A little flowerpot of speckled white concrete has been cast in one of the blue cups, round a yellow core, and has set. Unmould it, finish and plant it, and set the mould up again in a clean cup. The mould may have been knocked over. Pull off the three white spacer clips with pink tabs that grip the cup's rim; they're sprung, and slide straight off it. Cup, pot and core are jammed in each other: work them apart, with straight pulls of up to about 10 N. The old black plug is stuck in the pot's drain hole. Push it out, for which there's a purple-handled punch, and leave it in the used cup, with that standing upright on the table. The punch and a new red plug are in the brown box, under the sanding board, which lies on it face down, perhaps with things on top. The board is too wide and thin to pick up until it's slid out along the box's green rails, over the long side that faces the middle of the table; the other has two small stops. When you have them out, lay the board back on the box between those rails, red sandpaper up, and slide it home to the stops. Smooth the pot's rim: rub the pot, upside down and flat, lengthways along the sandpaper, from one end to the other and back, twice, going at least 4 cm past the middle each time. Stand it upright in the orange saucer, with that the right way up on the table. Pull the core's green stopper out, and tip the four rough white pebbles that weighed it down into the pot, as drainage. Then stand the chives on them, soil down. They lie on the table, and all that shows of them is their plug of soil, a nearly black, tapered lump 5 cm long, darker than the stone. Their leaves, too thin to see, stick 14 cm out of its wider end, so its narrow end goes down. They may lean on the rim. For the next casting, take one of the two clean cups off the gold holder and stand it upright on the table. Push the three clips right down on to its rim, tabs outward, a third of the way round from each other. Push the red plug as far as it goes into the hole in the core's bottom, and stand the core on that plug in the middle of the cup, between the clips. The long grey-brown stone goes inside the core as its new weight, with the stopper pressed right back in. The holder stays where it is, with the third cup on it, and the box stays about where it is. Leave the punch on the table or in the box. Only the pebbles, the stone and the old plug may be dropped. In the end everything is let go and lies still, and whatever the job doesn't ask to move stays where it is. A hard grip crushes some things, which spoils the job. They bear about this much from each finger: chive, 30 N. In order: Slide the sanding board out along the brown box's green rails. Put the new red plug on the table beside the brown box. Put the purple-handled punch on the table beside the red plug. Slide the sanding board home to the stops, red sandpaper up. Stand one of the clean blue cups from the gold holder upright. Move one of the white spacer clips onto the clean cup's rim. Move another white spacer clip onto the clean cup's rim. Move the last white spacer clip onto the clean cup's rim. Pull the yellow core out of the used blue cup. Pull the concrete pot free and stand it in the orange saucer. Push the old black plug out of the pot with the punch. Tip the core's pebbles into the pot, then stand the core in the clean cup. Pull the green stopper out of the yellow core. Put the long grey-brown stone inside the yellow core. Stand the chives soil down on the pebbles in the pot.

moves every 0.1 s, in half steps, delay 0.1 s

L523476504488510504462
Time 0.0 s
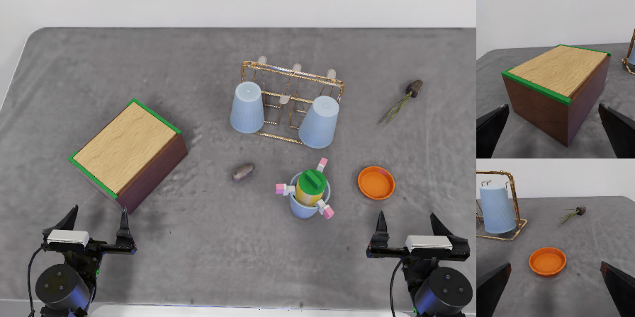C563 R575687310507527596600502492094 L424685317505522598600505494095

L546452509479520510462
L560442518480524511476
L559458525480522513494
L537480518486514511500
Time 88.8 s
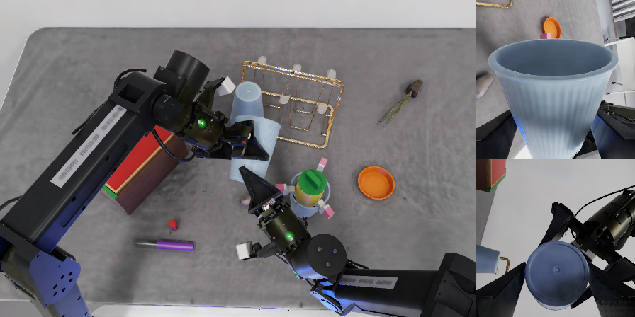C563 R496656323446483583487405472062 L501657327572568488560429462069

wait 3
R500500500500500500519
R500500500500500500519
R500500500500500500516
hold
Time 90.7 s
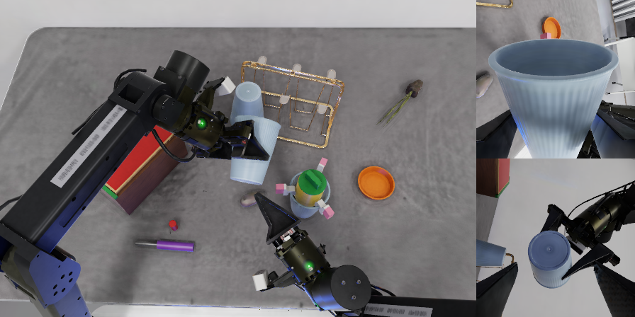C563 R502656308444486582491403477080 L501657328572568488560429462069

R477490473458490503500 L506502501510506488490
R477492469456490501500 L512502502520510476490
R471494462454492502500 L512500502530514471490
R468496457452494502500 L511496502535514468490
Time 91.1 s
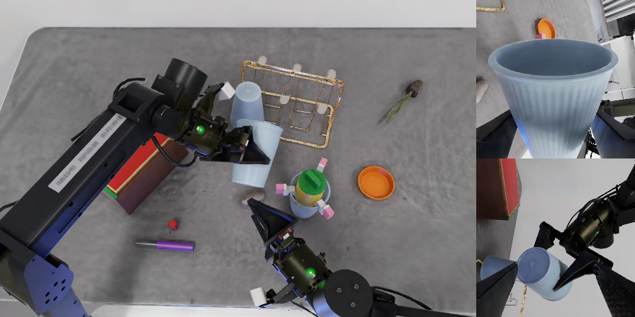C563 R498652303439502579495400498080 L502658327577562489552427456069

R470490452451496500500 L505502495535514468490
R476484451451500500500 L501506492537516467490
R489494471469502499500 L495518483538516469490
R501508492486504500500 L492526477538516471490
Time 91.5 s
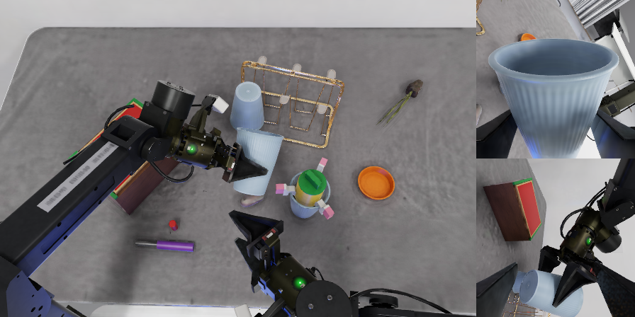C563 R491647293436524573495404527080 L502662323588547492531430436069

R504508499 L491538471538516473490
L493546469538516475490
L497530482529510481490
L505528481530512483490
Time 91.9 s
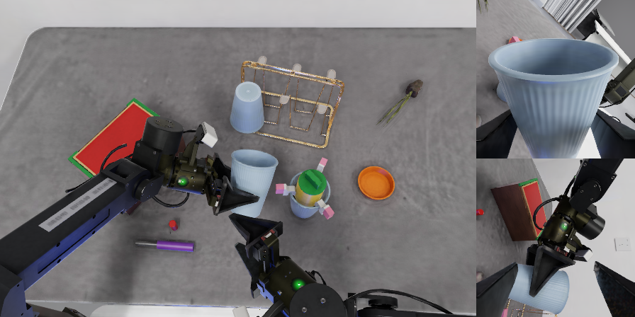C563 R492648293437526574495404529080 L500670317593537491517438423069

L512538472536518482490
L510530476526514488490
L514528477528514487490
L520532472534516484490
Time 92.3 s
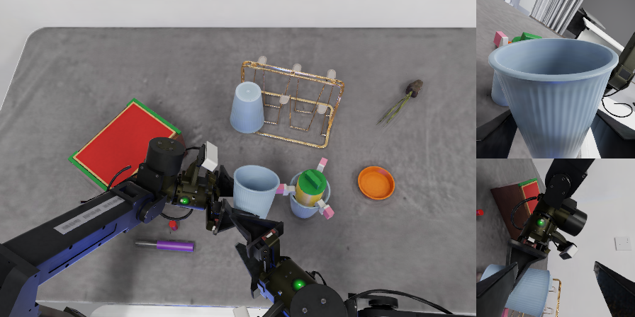C563 R492648293437525574495404529080 L502677312595530488505451413069

L526540463536520482490
L529534465539522479490
L529528465539522479490
L528528463539520479490
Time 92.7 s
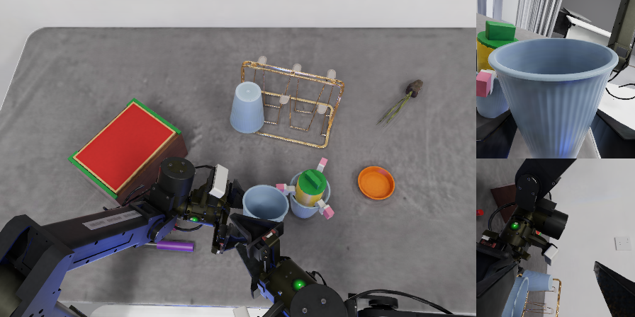C563 R492648293437525574496404529080 L507686304595522480487472405069

L526534461537520478490
L524538460537520478490
L516542473528512483490
L508542487516506489490
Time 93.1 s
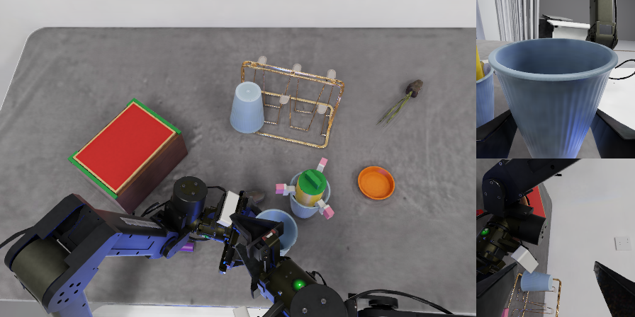C563 R492648293437525574496404529080 L512694297595515472472494404069

L504538497509502494490
L501532496506502497490
L499520496
L500518498
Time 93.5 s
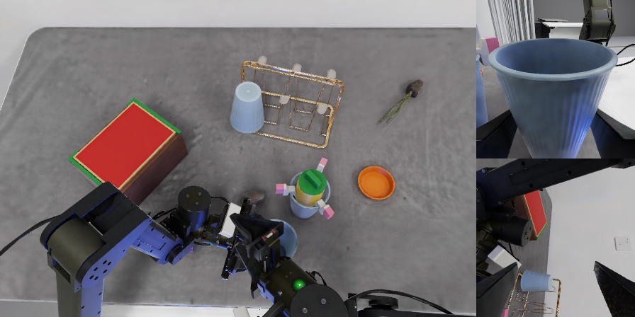C563 R492648293437525574496404529080 L512700296595514471471498404069

L500520500
L500522500
L500518500
L500516500
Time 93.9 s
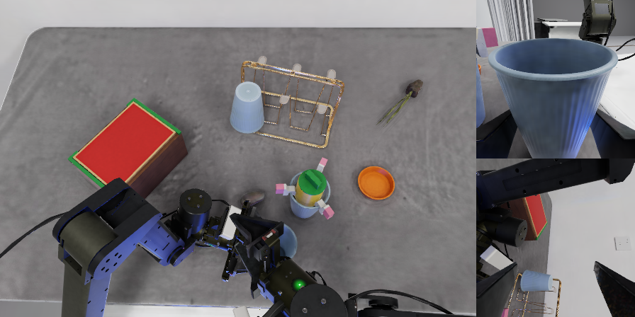C563 R492648293437525574496404529080 L512703296595514471471498404069

L498518500
L498514500
L498508500
L498504500
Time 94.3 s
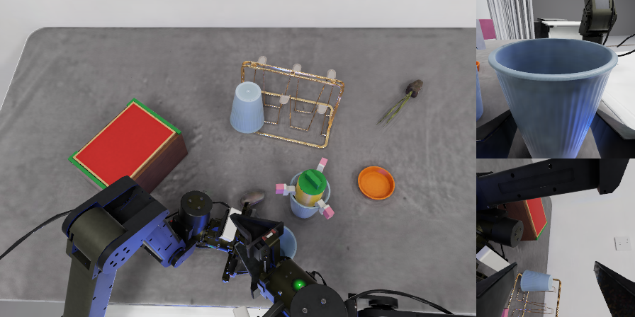C563 R492648293437525574496404529080 L512705296595514471471499404069

L498504500
L498504500
L498504500
hold
hold
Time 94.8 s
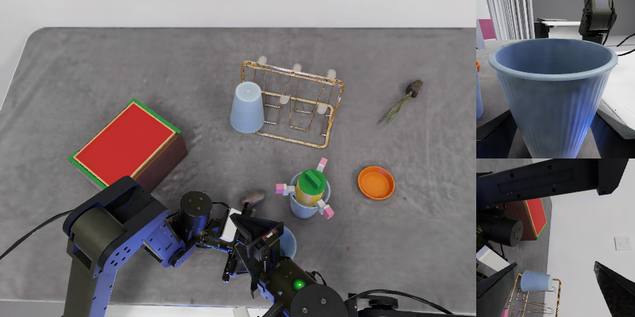C563 R492648293437525574496404529080 L512705296595514471471499404069

hold
hold
R495504509487504506460
R491506518472510513460
R487510522464514518466
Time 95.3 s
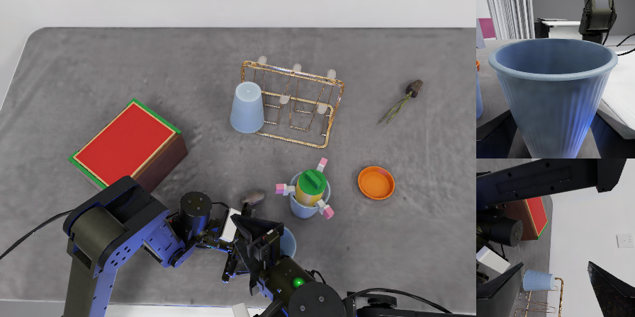C563 R491649295439528574500407536047 L512705296595514471471499404069

R489512520463514520485
R491516520463516518495
R491514520463516518500
R493514519463518518500
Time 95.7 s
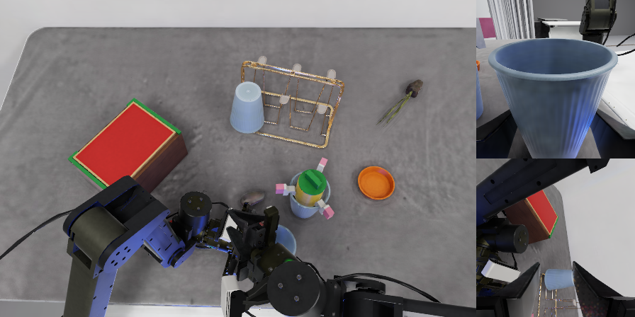C563 R489651300443538573517418555033 L512705296595514471471499404069

R495514519463518518500
R497516519463520518500
R497516519464522518500
R497516519464522518500
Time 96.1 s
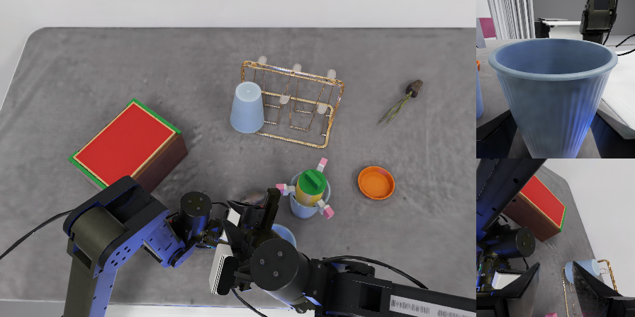C563 R489653303447546571532433567033 L512705296595514471471499404069

R499516520464522518500
R501516520466524518500
R501516518466524516500
R503514518466526516500
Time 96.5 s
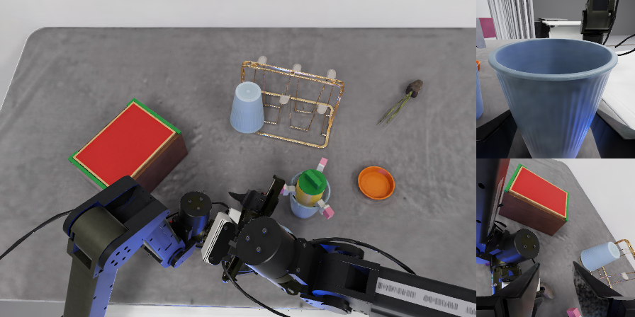C563 R488655308453556568552456573033 L512705296595514471471499404069

R505514517468526515500
R505516517468528515500
R505516517468528515500
R507514515470530515500
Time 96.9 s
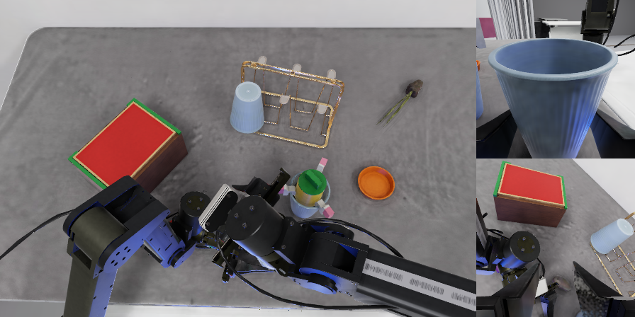C563 R489657311457563565567474569033 L512705296595514471471499404069

R509514515470530515500
R509514517470530515500
R509514517470530513500
R511514514472532513500
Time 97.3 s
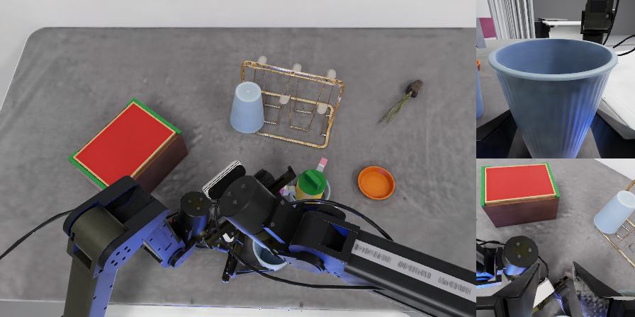C563 R490659314463570561582494557033 L512705296595514471471499404069

R511516514472532513500
R510512509481520507500
R509510507485518505500
R510508509483520507500
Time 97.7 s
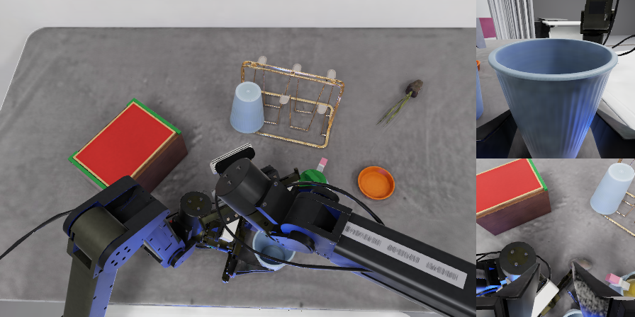C563 R491660317467576556591509541033 L512705296595514471471499404069

R510510509483520507500
R510512509483522505500
R510512509481524505500
R512510508483522505500
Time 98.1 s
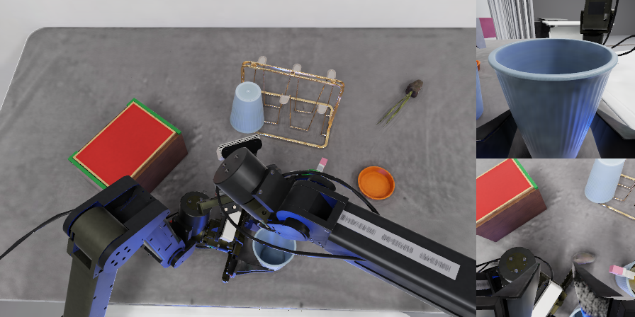C563 R492662319471580553595518525033 L512705296595514471471499404069

R509508505490512502500
R506506501
R504504499
R504504499
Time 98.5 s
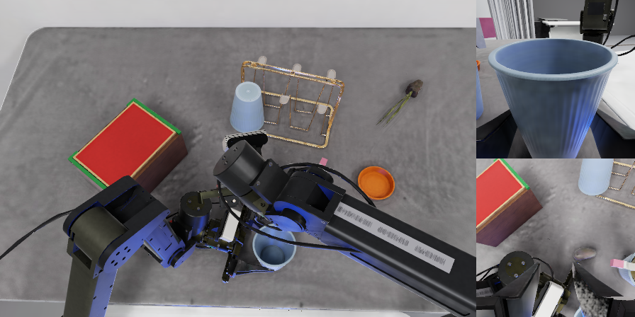C563 R493662320472581551596521519033 L512705296595514471471499404069

R504504499
R504504499
R502504502
hold
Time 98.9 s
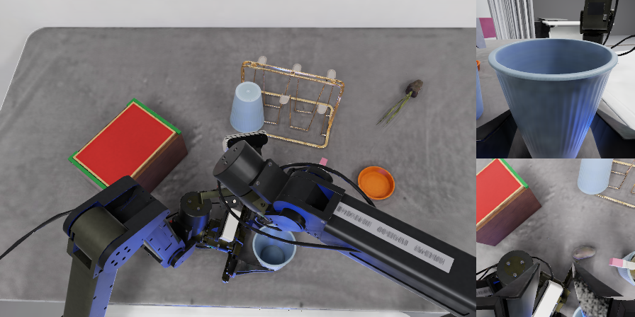C563 R493662319473582551596520519033 L512705296595514471471499404069

hold
hold
hold
R505502505491514506500
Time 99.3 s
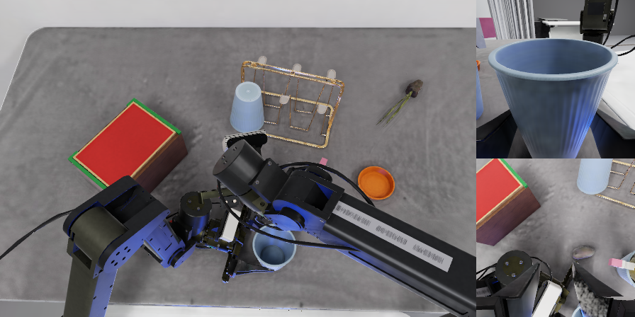C563 R493662320473582551596520519033 L512705296595514471471499404069

R510506511483526509500
R512510512478536512500
R512510510476538512500
R513510508476538512500
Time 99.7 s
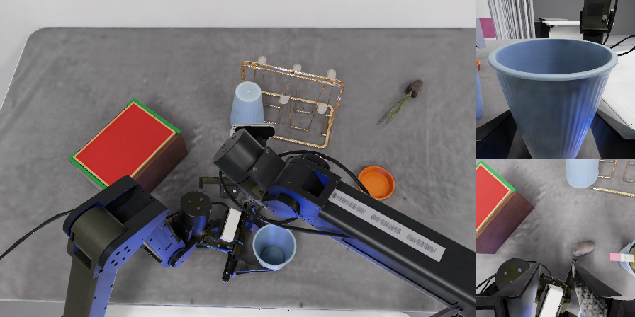C563 R495663322477585547597525502033 L512705296595514471471499404069

R515510508478540512500
R515510508478540512500
R515510508478540512500
R515510508477540510500
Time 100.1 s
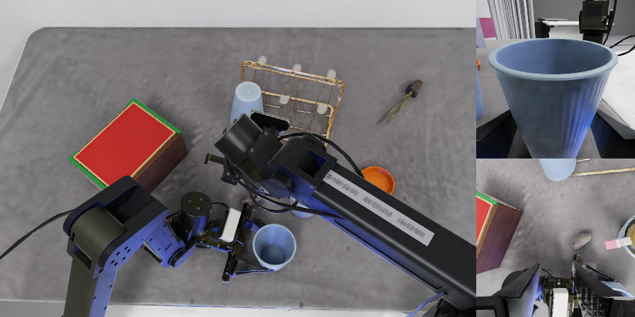C563 R497664324481589540592531475033 L512705296595514471471499404069

R517512505479540510500
R517512503479542508500
R517510503479542508500
R519512503479542508500
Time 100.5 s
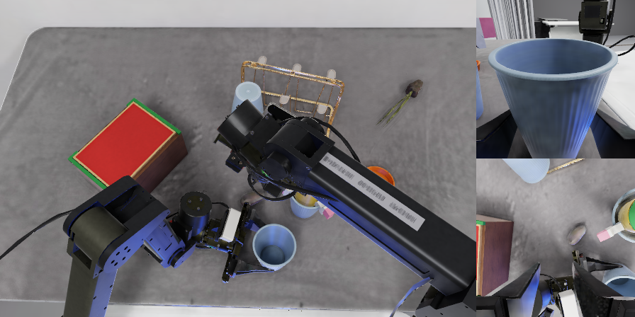C563 R500666326485593534580531449033 L512705296595514471471499404069

R521512503479542506500
R521512503479542506500
R520512501479542506500
R520512499480544503500
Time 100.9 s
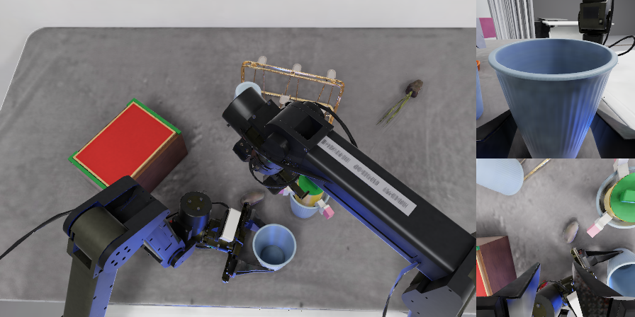C563 R503667328488596526563527427033 L512705296595514471471499404069

R520514497480544501500
R524516496480544501500
R524516496480544501500
R524516496480544499500
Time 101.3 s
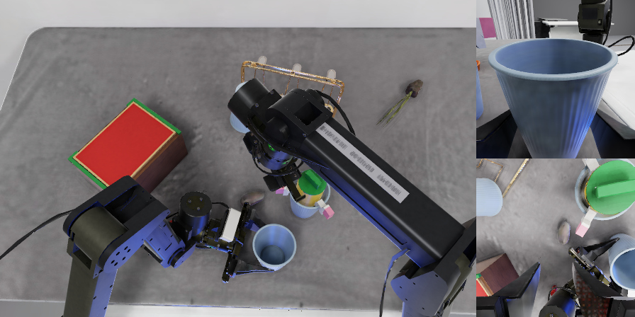C563 R506669329492598518540520410033 L512705296595514471471499404069

R523516494480542499500
R527520490477542498500
R528524487477542496500
R518518487485528496500
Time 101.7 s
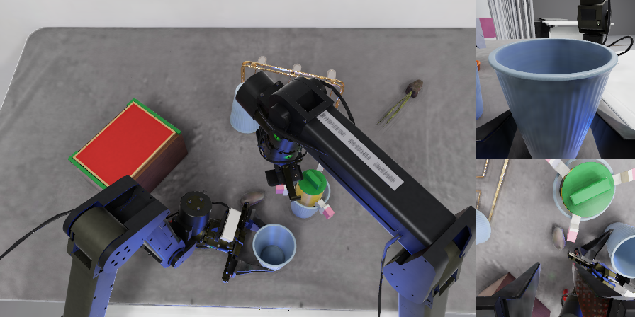C563 R510671329495599509515509402033 L512705296595514471471499404069

R512518488489516496500
R510520486491510495500
R510520488491510495500
R511520490493508497500
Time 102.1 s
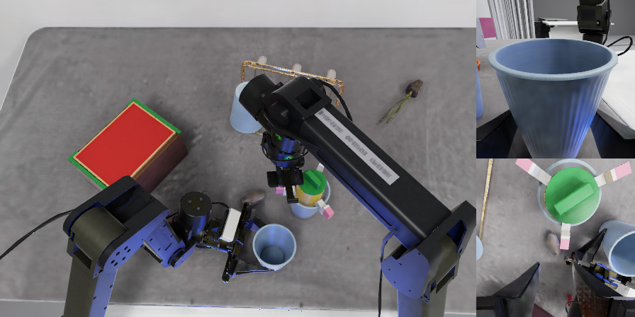C563 R512674328498600503505504400033 L512705296595514471471499404069

R509520490493508497500
R509518490493508497500
R509514490493508497500
R507510491493506497500
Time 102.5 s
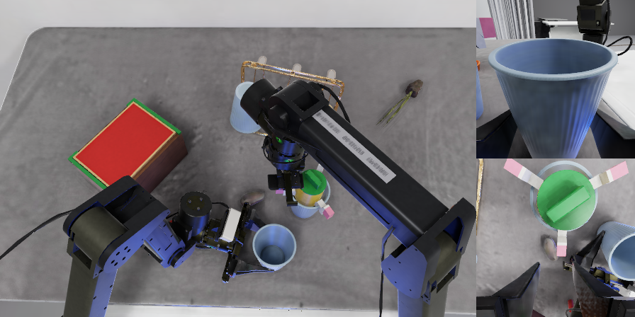C563 R513677327499600501501501400033 L512705296595514471471499404069

R505506491
R505504491
R505504493
R505506493
R505504491
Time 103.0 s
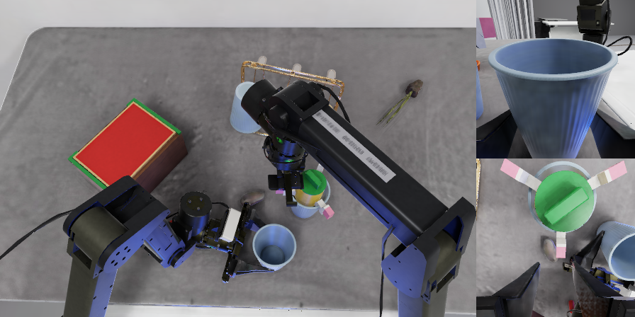C563 R513678327499600500500500400033 L512705296595514471471499404069

R505504493
R503504495
hold
hold
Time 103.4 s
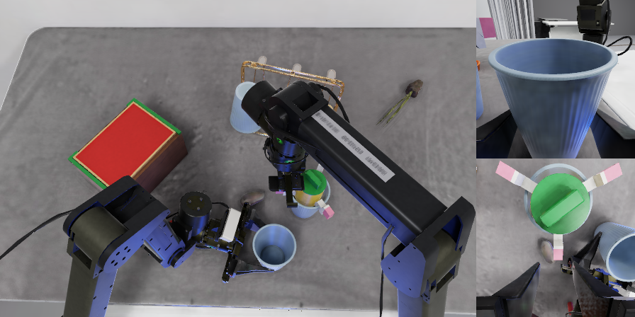C563 R514678326499600499500499400033 L512705296595514471471499404069

hold
R500518498
R500534498
R496532501504500501500
R494516503507500503500
R493510505507500503500
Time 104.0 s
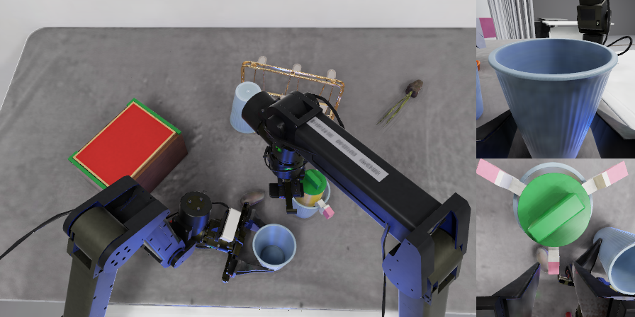C563 R514685325501600498499498400033 L512705296595514471471499404069

R495512507
R497512507
R499510504
R499510504
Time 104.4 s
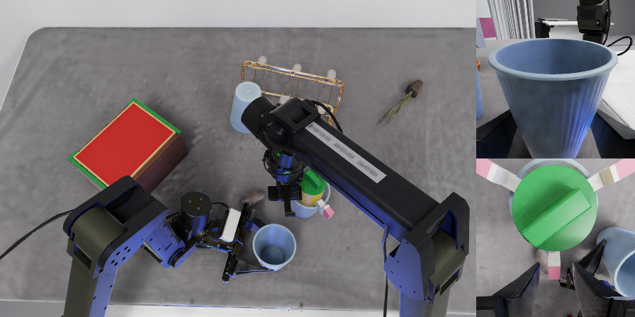C563 R514688325500600498499498400033 L512705296595514471471499404069

R499510506
R497508507
R499502506
R499496506
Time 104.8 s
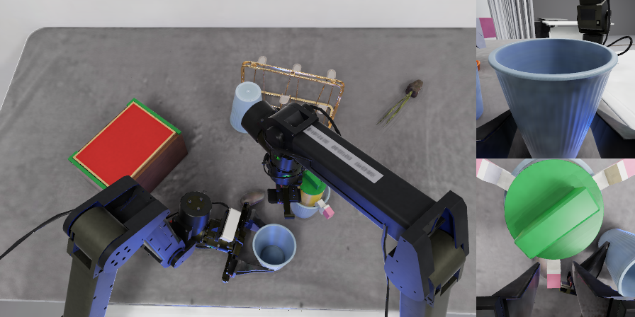C563 R514690325500600498499498400033 L512705296595514471471499404069

R499496504
R499496504
R499494504
R501496504
hold
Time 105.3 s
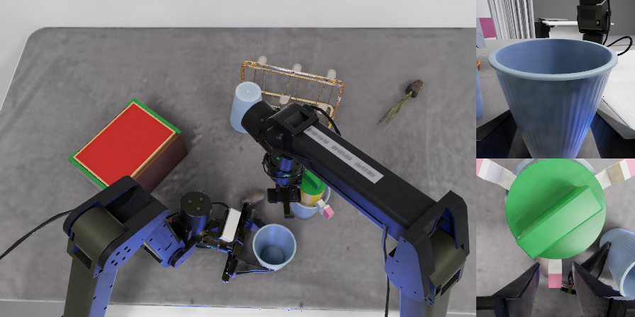C563 R514690325500600499499499400033 L512705296595514471471499404069

hold
hold
hold
R500500500500500500467
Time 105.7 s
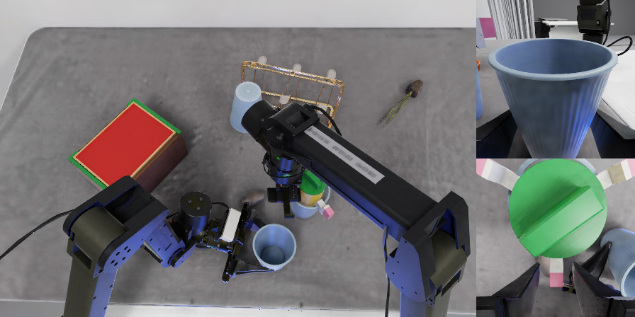C563 R514690325500600500499500400033 L512705296595514471471499404069

R500500500500500500467
R500500500500500500482
R500500500500500500490
R500500500500500500490
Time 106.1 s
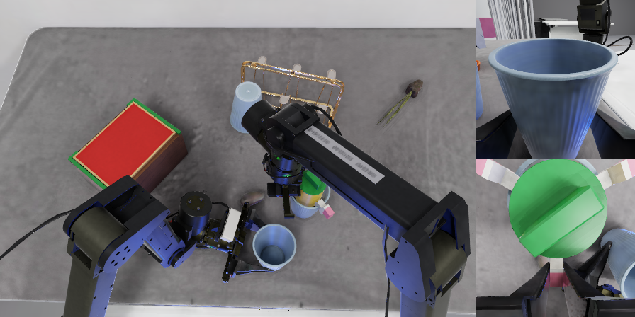C563 R514690325500600500499500400011 L512705296595514471471499404069

R500500500500500500490
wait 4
R500480500
R500462498
R478442491500496500490
R457434483
R460450454496486499490
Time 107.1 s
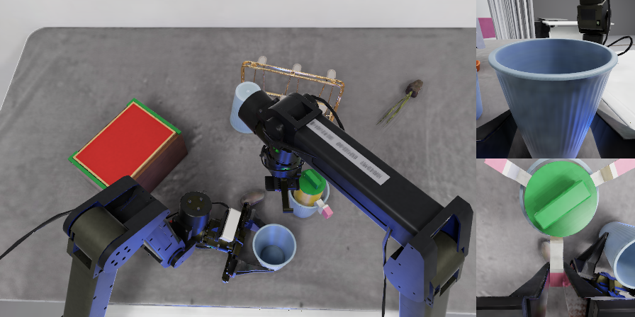C563 R509679326498600503501503400012 L512705296595514471471499404069

R478470431493478495490
R489474431495476497490
R486480429498474498490
R482490428498472498490
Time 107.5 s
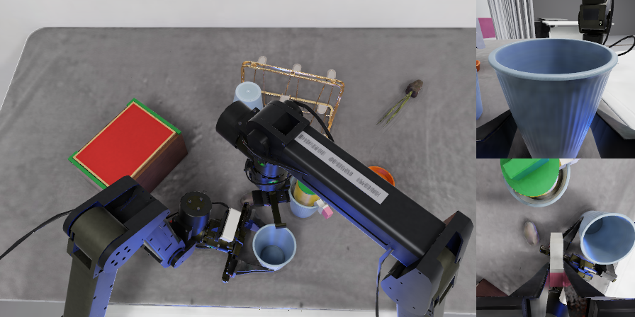C563 R505674315499600500514501401012 L512705296595514471471499404069

R481496432498472498490
R477498435500474498490
R471502434500474500490
R467504435500474500490
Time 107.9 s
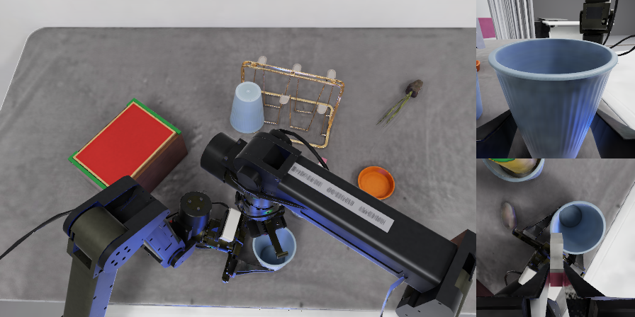C563 R500673300500600500533500406012 L512705296595514471471499404069

R475516447500478500490
R485524460500484500490
R489524471500488502490
R491514481500490502490
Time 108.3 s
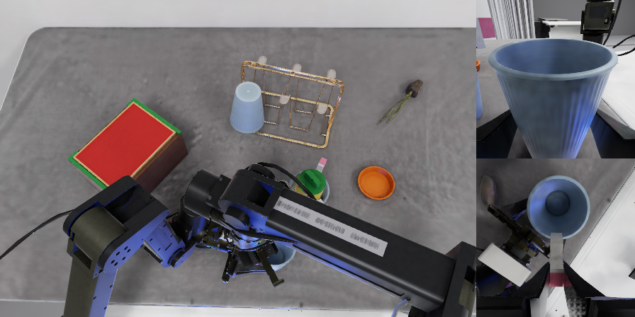C563 R497676291501600499543499410012 L512705296595514471471499404069

R492514491
R495520497
R498520498
R498516498
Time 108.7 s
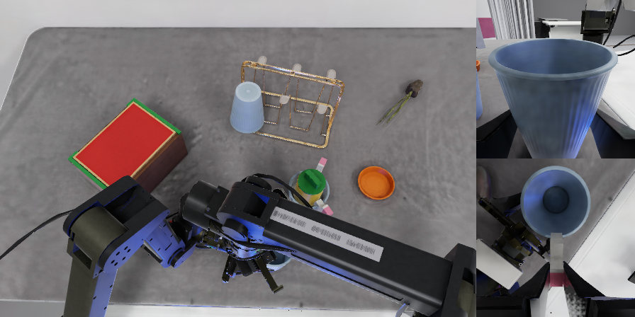C563 R496680290501600499546499411012 L512705296595514471471499404069

R496514499
R496514499
R497514496
R497510496
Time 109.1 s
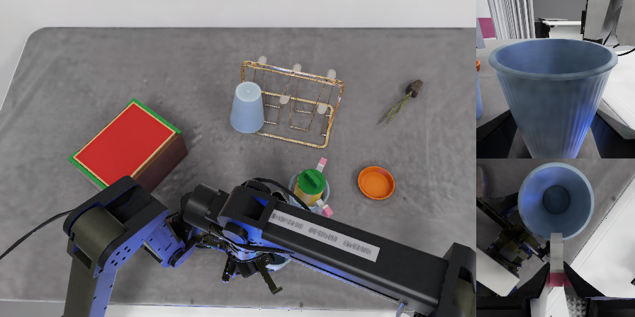C563 R496683290500600500546499411012 L512705296595514471471499404069

R498504498
hold
hold
hold
